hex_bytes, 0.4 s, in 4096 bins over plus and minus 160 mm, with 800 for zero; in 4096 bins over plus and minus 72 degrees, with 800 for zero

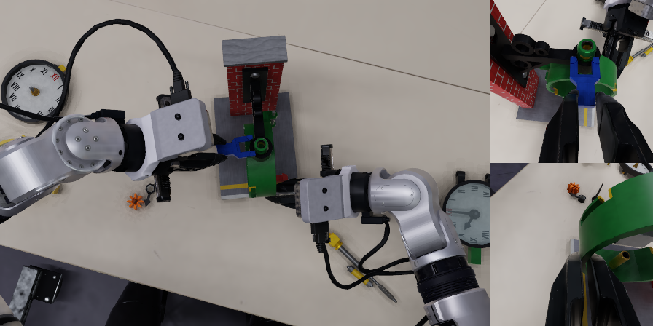R 38 760 118, -88 48 6, -7 -25 97, 6. L -32 662 154, 76 63 13, 17 0 -99, 13. Camera 848, 0 98 20, 100 0 0

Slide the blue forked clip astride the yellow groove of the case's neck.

800800800800800800FFF80780383D800800800FFF
